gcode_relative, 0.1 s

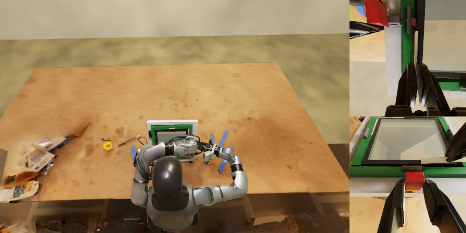R 282 -150 174, 40 88 -25, 50 2 86, 22. L 311 -95 230, 68 -2 -73, 1 100 -2, 2. Camera -81 -14 1034, 55 0 -84, 0 -100 0

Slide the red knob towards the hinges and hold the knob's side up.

T1 G91 G1 X0.0 Y0.0 Z0.0 A0.0 B0.0 C0.0 S0.0
T2 G91 G1 X0.0 Y0.0 Z0.0 A0.0 B0.0 C0.0 S0.0
